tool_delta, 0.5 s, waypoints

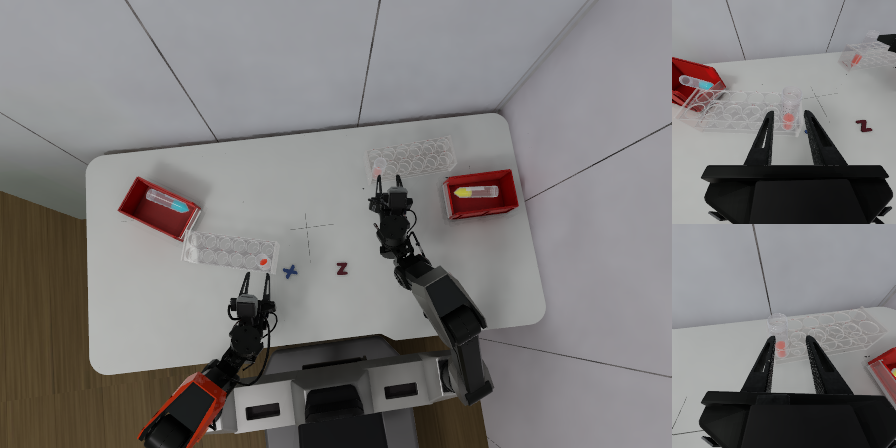R 153 1130 308, -2 22 97, 100 3 2, 38. L -161 1131 68, 7 24 97, 100 -2 -7, 38. Camera 1245, 2 98 17, 100 -2 0

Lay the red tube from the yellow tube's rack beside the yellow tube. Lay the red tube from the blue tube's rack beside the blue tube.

R494490501504502496500 L497510500497504502499
